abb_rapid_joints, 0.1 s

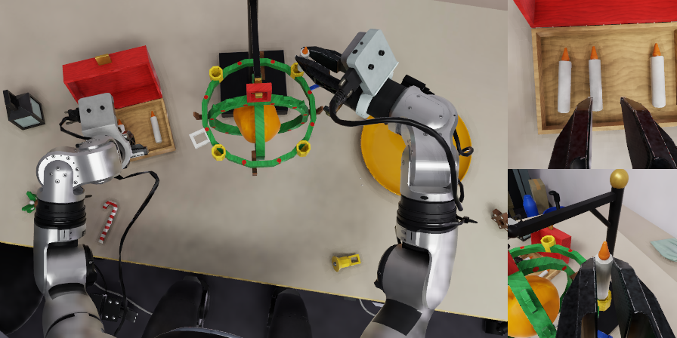R joints -84 -36 17 38 34 36 57, 425 -28 273, 42 89 -19, 90 -43 2, 10. L joints -41 40 9 11 -109 72 84, 330 247 54, 46 16 -87, 39 -92 4, 20. Camera 136 -17 828, 23 5 -97, 19 -98 0
T_ROB_R: MoveAbsJ [-83.9,-35.6,17.4,37.5,33.7,36.4,56.8], vmax, fine, tool0;
T_ROB_R: g_MoveTo 10.5;
T_ROB_L: MoveAbsJ [-41.4,39.9,8.6,10.8,-109.2,72.2,83.8], vmax, fine, tool0;
T_ROB_L: g_MoveTo 20.3;

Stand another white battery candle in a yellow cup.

T_ROB_R: MoveAbsJ [-87.4,-34.3,17.7,41.8,33.4,37.4,57.0], vmax, fine, tool0;
T_ROB_R: g_MoveTo 0.0;
T_ROB_L: MoveAbsJ [-42.3,40.2,8.1,11.7,-108.6,71.3,85.6], vmax, fine, tool0;
T_ROB_L: g_MoveTo 20.0;
